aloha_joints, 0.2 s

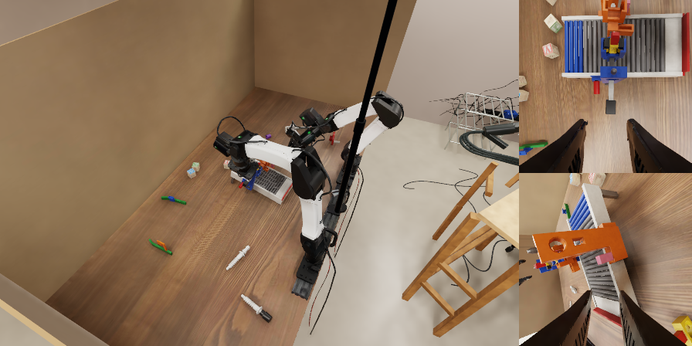R joints 0 64 24 -6 -40 46, 273 -142 119, 53 64 -56, -21 -54 -82, 27. L joints -11 100 90 -67 23 83, 352 114 197, 14 -44 -89, -98 7 -19, 37. Camera -65 832 1046, 31 -62 -72, -90 -44 0
[-0.196, 1.745, 1.575, -1.162, 0.400, 1.442, 0.41, -0.004, 1.121, 0.414, -0.100, -0.700, 0.798, 0.30]

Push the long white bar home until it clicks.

[-0.147, 1.745, 1.503, -1.107, 0.469, 1.529, 0.42, -0.009, 1.117, 0.415, -0.107, -0.722, 0.786, 0.30]
